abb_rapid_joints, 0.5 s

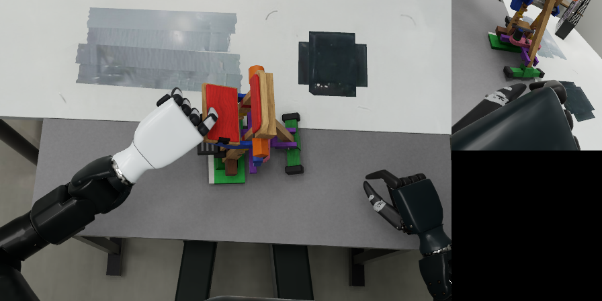R joints 4 -47 14 -28 -19 8 -3, 357 -223 124, 48 80 -35, 83 -30 47, 3, tips -13 83 194, -6 108 192, -15 81 136, -37 91 130, -58 103 126. L joints -37 45 -41 -24 73 2 3, 444 65 231, 53 -63 -57, 13 -60 79, 15, tips 19 65 195, 27 134 187, 33 95 136, 54 101 128, 77 112 122. Camera 129 26 1140, 26 1 -96, 3 -100 0
T_ROB_R: MoveAbsJ [3.7,-46.5,14.0,-28.4,-18.7,8.3,-3.0], vmax, fine, tool0;
T_ROB_R: g_MoveTo 2.9;
T_ROB_R: Set_thumb [-13.3,83.5,193.5];
T_ROB_R: Set_index [-5.8,108.2,192.2];
T_ROB_R: Set_middle [-15.0,80.9,136.0];
T_ROB_R: Set_ring [-36.7,90.7,129.6];
T_ROB_R: Set_little [-57.8,103.0,125.8];
T_ROB_L: MoveAbsJ [-37.3,45.3,-40.9,-24.0,72.9,2.2,2.7], vmax, fine, tool0;
T_ROB_L: g_MoveTo 15.1;
T_ROB_L: Set_thumb [19.1,65.2,195.2];
T_ROB_L: Set_index [26.6,134.4,186.5];
T_ROB_L: Set_middle [32.6,94.6,135.6];
T_ROB_L: Set_ring [54.4,101.1,127.6];
T_ROB_L: Set_little [76.6,111.8,121.9];

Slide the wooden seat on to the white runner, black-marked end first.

T_ROB_R: g_MoveTo 2.5;
T_ROB_R: Set_thumb [-13.3,83.4,193.6];
T_ROB_L: MoveAbsJ [-32.8,43.9,-39.7,-20.6,73.1,3.9,10.6], vmax, fine, tool0;
T_ROB_L: g_MoveTo 0.0;
T_ROB_L: Set_thumb [19.1,65.0,195.2];
